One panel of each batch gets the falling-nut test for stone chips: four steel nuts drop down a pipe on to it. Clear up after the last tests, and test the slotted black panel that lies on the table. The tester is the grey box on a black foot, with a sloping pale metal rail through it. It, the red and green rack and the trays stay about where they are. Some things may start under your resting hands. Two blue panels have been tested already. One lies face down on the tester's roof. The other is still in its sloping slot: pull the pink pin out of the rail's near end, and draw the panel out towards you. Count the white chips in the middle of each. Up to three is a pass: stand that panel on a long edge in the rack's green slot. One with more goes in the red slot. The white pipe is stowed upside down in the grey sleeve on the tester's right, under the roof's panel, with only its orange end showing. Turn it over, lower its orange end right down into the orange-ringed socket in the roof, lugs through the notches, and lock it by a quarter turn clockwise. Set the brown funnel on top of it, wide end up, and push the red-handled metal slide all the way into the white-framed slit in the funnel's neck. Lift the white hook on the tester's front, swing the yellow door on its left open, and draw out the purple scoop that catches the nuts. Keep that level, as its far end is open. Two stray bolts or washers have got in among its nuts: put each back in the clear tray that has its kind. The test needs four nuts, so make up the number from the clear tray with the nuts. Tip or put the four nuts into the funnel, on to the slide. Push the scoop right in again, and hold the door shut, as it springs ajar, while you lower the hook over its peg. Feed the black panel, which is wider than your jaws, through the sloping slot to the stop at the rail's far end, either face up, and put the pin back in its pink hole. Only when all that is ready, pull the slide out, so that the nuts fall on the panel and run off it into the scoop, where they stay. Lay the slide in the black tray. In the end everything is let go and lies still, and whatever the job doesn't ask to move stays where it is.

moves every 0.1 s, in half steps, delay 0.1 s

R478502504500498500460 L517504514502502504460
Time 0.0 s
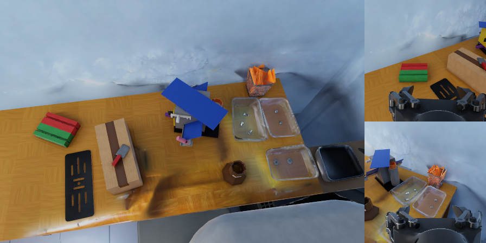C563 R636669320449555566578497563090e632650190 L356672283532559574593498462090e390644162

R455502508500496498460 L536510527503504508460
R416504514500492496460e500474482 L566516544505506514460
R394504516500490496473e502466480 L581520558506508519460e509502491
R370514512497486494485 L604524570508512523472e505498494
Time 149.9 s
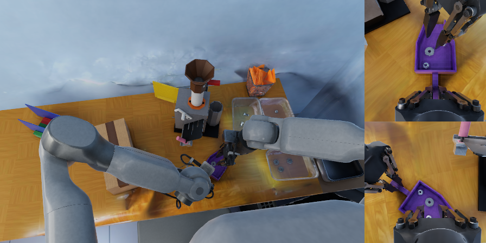C563 R529733323472596500503501600031e624615289 L519741305521594526580499440012e426629300

R498504500
R496508500
R496512498
R496514498e478472518
R496514500e474464522
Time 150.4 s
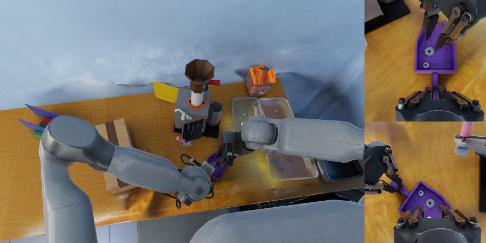C563 R528734322471596499503502600031e623615290 L519741305521594526580499440012e426629300

R504510504
R500508504
R498510504e476476518
R496514502e470468521
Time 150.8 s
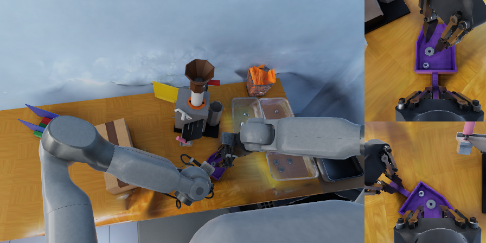C563 R528736322472596499503502600031e619611293 L519741305521594526580499440012e426629300

R501512506
R497510506
R496510504e474480518
R498510500e470472517
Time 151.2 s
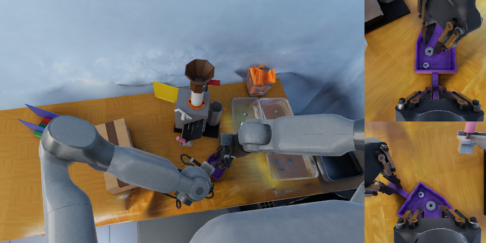C563 R527739322472596499503502600031e615607296 L519741305521594526580499440012e426629300

R504508504
R501506506
R500506504
R500508502e475478514
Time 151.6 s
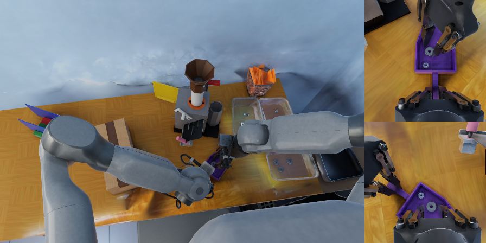C563 R527740322472596500503501600031e611604299 L519741305521594526580499440012e426629300

R502510502e468474515
R506508503
R500500500500500500500
hold
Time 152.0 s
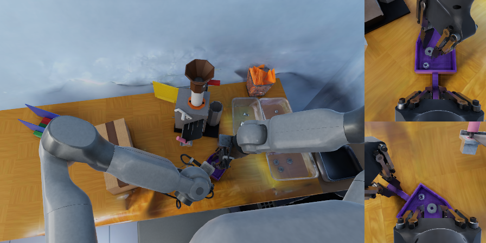C563 R526741322471596499503502600031e608601300 L519741305521594526580499440012e426629300

R502498500
hold
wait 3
R502502502500500500495
R506506505500500498495
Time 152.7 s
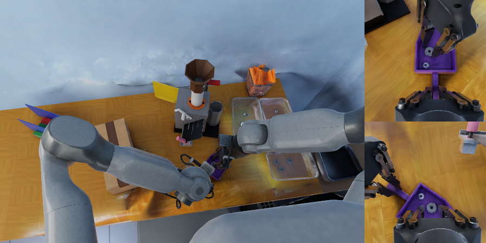C563 R526741322471596499503502600030e608601300 L519741305521594526580499440012e426629300

R506506503500500498493
R504504502500500498493e489492505
R502504500500500500493e489492505
R502504498500500500493
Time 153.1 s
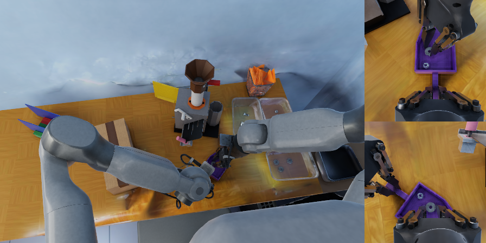C563 R527741323471596500503501600022e607600301 L519741305521594526580499440012e426629300

R504502498500500498493
R504502498500500498493
R502502498500500500495
R502502500498500500495
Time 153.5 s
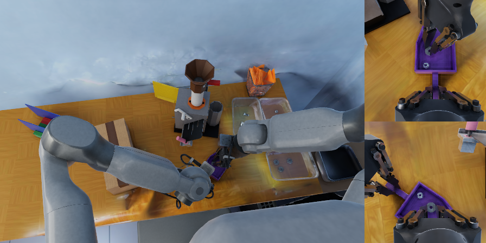C563 R527741323472596500503501600019e606600301 L519741305521594526580499440012e426629300

R502502500498500500506
hold
hold
hold
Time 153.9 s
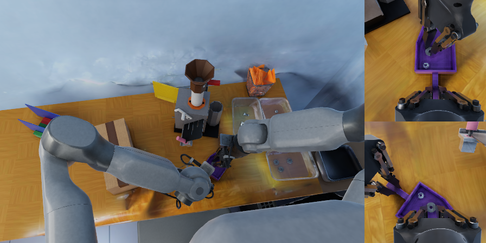C563 R527741322471596499503502600019e607599300 L519741305521594526580499440012e426629300

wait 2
R506482501
R512460501
R524438502502496500500
R536430503502492500500e524438454
R572434505502480500500e538436437
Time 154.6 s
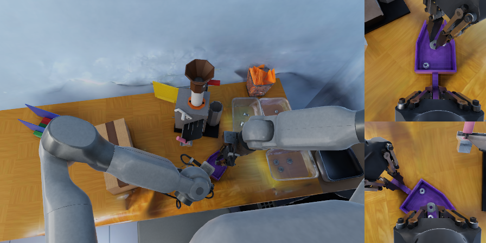C563 R531733322472596498501503600019e610594296 L519741305521594526580499440012e426629300

R602440505504468498500
R626456508504464498500
R630466510504462500500
R636480508502462498500
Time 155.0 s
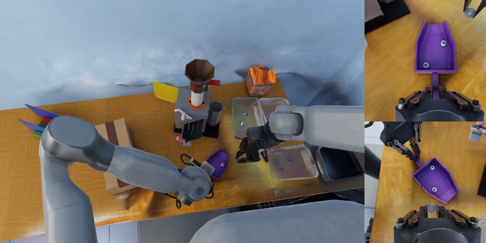C563 R551723320474596491475502597019e619585283 L519741305521594526580499440012e426629300

R634486508502462498500e556516435
R634496506502462498500e558534439
R630506508502464502500
R624524505502466500500
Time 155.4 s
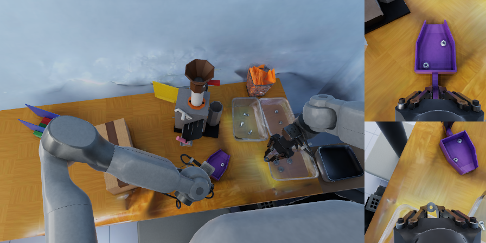C563 R577722320479596484446502584019e628587271 L519741305521594526580499440012e426629300

R622538505502466498500e539556469
R580556499500478500500e533564487
R540572500500492502500
R511564495
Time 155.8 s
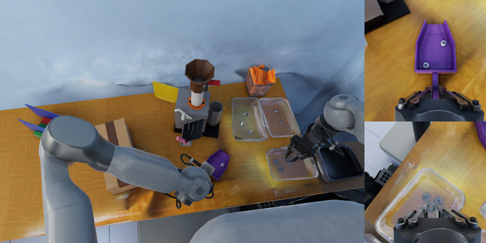C563 R598730321483597482430502572019e634596268 L519741305521594526580499440012e426629300

R505552494
R498528496e501518508
R500510496e504510498
hold
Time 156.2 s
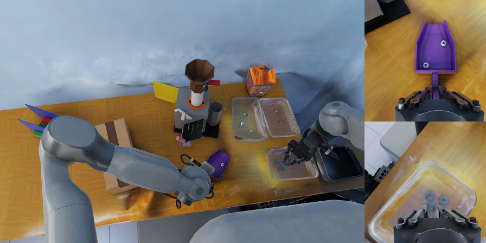C563 R599738320483597481429502571019e633600272 L519741305521594526580499440012e426629300

hold
hold
R498500500502500500514
R498500500502500500512
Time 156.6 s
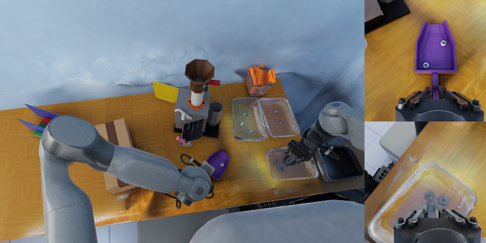C563 R599738320483597481430502571021e634601271 L519741305521594526580499440012e426629300

R496500502500500502509
hold
hold
hold
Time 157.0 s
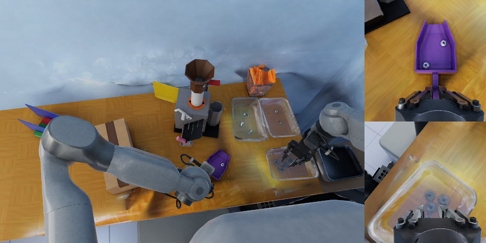C563 R599738320483597481430502571030e634601271 L519741305521594526580499440012e426629300

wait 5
R500480500 L500480500
R500460500 L500462500
R498440524502508498500 L497432514502510498490
R500430544504518496500 L492416523502520498490
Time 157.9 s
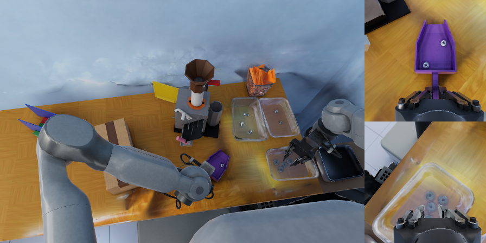C563 R599734320483597480430502572031e634599270 L518737304520595524579499438012e424625300

R504442585505532492500e487484515 L483404533504528498490
R509460615505542490500e472488546 L481402532504532498490e452408472
R510478627505546490500 L478400538504530498490
R513488624505546488500 L480400538504530498490
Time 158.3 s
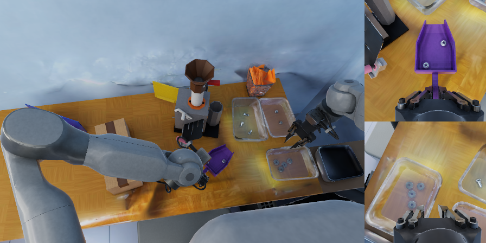C563 R599723338483598488451502587031e631597274 L514720308525595519564498423012e416609295

R513502622503546488500 L480400538504528498490e472396457
R511510624503546488500 L478400538504526498490e494372451
R513524622503546488500 L472400546506524501490
R509532617503544488500 L470404545504522500490
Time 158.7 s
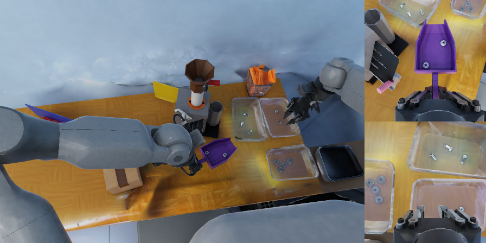C563 R602723364486599496485502599031e620598288 L510701312530595513547497412012e411589287

R507538597501538490500 L470406547504518498490e510396437
R503540579501530492500e449562556 L467406549506514501490e510410439
R502542542501516494500e471552533 L470406547506512501490
R497544514 L472406548504510500490
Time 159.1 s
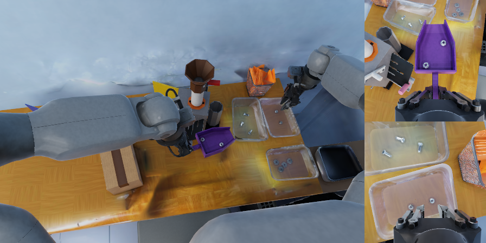C563 R603729383492600501510500600031e609607301 L504684319531595509534497406012e413570275

R498528498 L470406547504508498490e511444449
R500510498 L469406549506508499490e519442450
L470406547506508501490
L470406547504508500490
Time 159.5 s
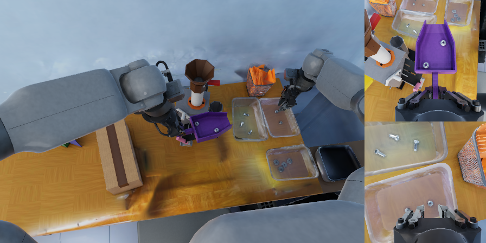C563 R603734383493600500511500599031e608611303 L497666326532595507528497404012e414561266

L469410551504508500490
L467412557504508498490e539460471
L462430567504506498490e546464484
L448444580506502503490
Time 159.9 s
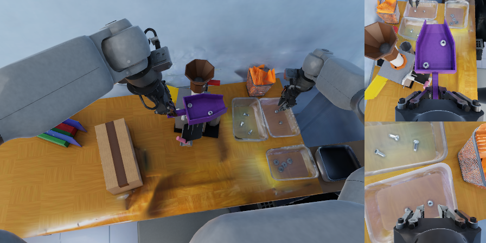C563 R603734383493600500511500599031e608611303 L491651334533594504521497402012e418556262

L446472587
L452490590504498500490
L452506586502496500490
L454508582
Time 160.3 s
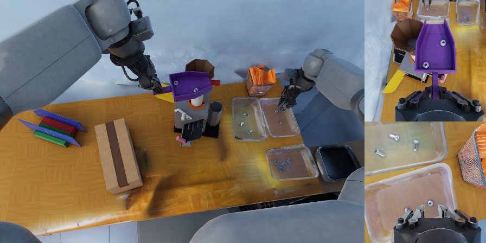C563 R603734383493600500511500599031e608611303 L480646350532595506521498402012e422557267

L466508565502498498490
L475504550
L488498525
L497496510
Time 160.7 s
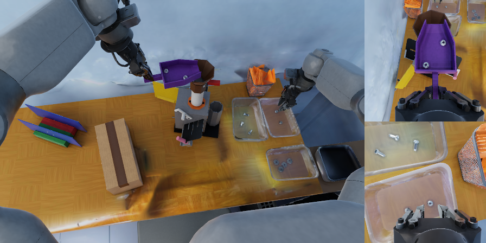C563 R603734383493600500511500599031e608611303 L474649362533594506523498403012e423562273

L502496502
L502496502
L504496502
L504496502
L502496502
L502496502
L502496500
L504496500
L502496500
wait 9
L501492506503504508490
L501484512509508515490
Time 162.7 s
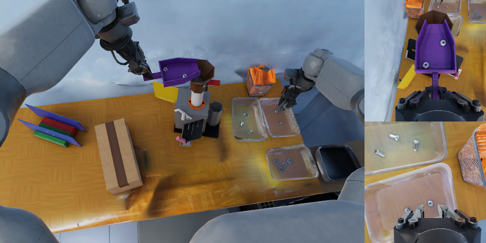C563 R603734383493600500511500599031e608611303 L473648362532595507522500403012e424562274

L502474518514514519490
L500472522516516524490
L502470524516516526490
L502470524516516524490e522492500
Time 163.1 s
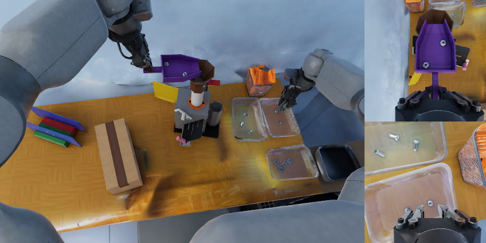C563 R603734383493600500511500599031e608611303 L474643366518597513511511401012e431558273

L500472522516516524490e512496501
L510472519514516521490
L512476517514518521490
L512474519516518522490e512494497
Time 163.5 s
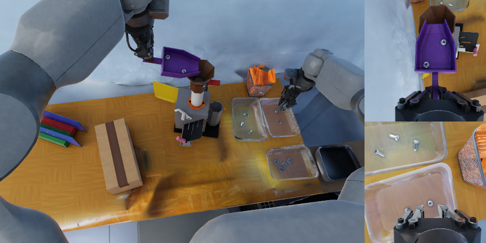C563 R603734383493600500511500599031e608611303 L475638370503597523496523403012e435556272

L510476519516518522490e502498498
L521480516516520518490
L519484514516522520490
L519482512516522520490
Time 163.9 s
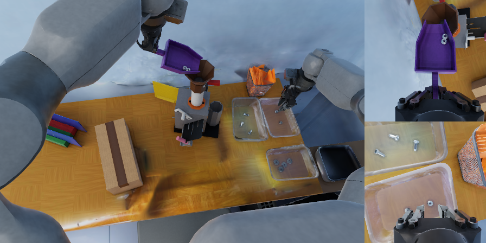C563 R603734383493600500511500599031e608611303 L477633374493593535479533408012e438554271

L519484512516522520490e492502499
L519484510516522520490e482508504
L526490506513522515490
L526492506515522515490
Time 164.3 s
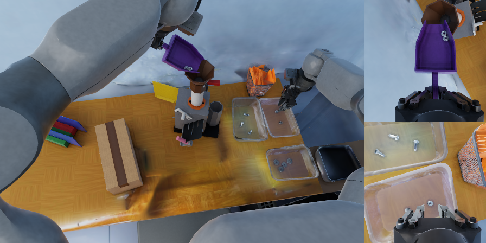C563 R603734383493600500511500599031e608611303 L480628377486586548459540418012e438553270

L522488506516522518490
L524488502516524518490e480504500
L524490502514524517490e471510505
L526496500513524513490
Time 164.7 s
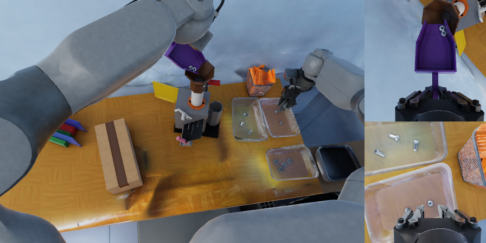C563 R603734383493600500511500599031e608611303 L485625379485578561441543431012e438552268

L522496500511520513490
L512494499509514511490
L506496501506508505490e481510508
L502504498e481514512
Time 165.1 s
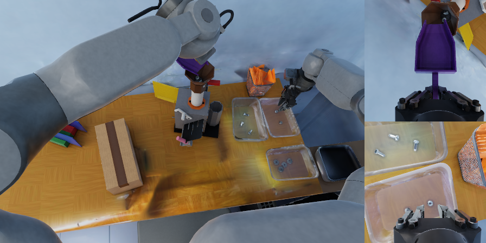C563 R603734383493600500511500599031e608611303 L488623379487571569430542443012e436552268

L500508500
L500506500
L498504500
L498504500
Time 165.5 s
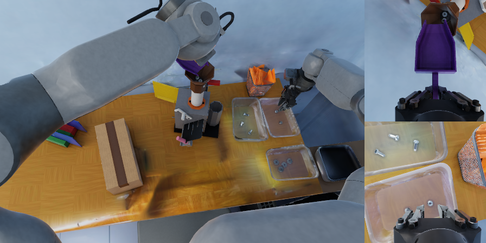C563 R603734383493600500511500599031e608611303 L489623379487571569429542443012e434553269

L498504500
L498504500
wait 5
R500506500500500500495
R500510500500500500495
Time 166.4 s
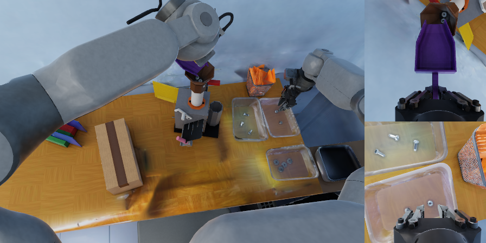C563 R603734383493600501511500599030e608611303 L489624379487571569430542443012e434553269

R500514498500500500493
R498516498498500500494
R498512498
R498512498
